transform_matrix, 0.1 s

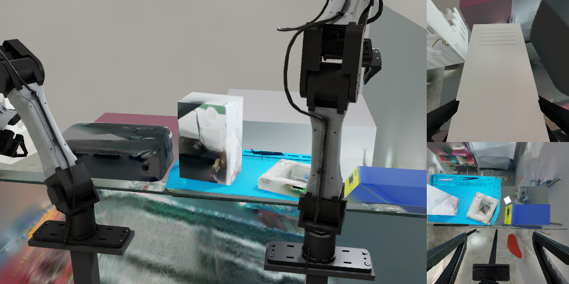R 281 -291 320, 49 1 -87, 3 -100 0, 98. L 329 607 59, 73 -9 -68, -17 -98 -5, 82. Camera -841 -181 580, 92 16 -36, 17 -99 0
right matrix: 0.874 0.026 0.485 0.281 0.023 -1.000 0.013 -0.291 0.485 -0.001 -0.874 0.320; gripper: 0.098
left matrix: 0.664 -0.172 0.728 0.329 -0.153 -0.984 -0.094 0.607 0.732 -0.049 -0.679 0.059; gripper: 0.082

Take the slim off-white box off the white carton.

right matrix: 0.874 0.026 0.486 0.282 0.022 -1.000 0.013 -0.291 0.486 -0.001 -0.874 0.320
left matrix: 0.632 -0.196 0.750 0.324 -0.123 -0.981 -0.153 0.595 0.765 0.005 -0.644 0.034; gripper: 0.065
